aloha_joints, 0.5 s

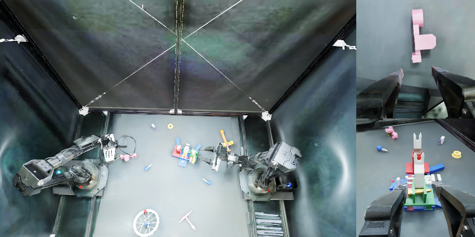R joints -34 2 74 -19 -62 5, 133 -147 107, 26 93 -26, 96 -27 0, 37. L joints 55 -26 61 -18 48 54, 132 323 72, -3 -27 -96, -98 -20 9, 43. Camera -202 5 1269, 43 -2 -90, 2 -100 3
[0.963, -0.462, 1.062, -0.314, 0.835, 0.937, 0.72, -0.593, 0.043, 1.285, -0.335, -1.084, 0.081, 0.61]

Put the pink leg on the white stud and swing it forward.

[0.971, -0.411, 1.058, -0.326, 0.828, 0.936, 0.73, -0.593, 0.043, 1.285, -0.335, -1.084, 0.081, 0.63]
